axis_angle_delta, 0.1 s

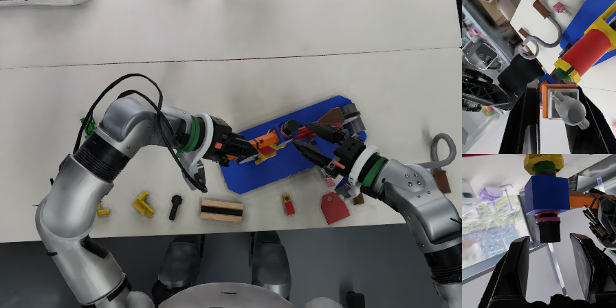R 300 -117 246, 51 76 -40, -75 62 23, 32. L 283 -27 221, -7 -79 -61, 57 47 -67, 13. Camera 176 -7 862, 15 2 -99, 3 -100 -1

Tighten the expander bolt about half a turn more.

right position: 0.8 1.1 0.1; rotation: -0.67 0.00 -0.74 1.3; gripper: 3.2
left position: 0.0 0.0 0.0; rotation: 0.66 0.15 0.74 0.1; gripper: 0.0
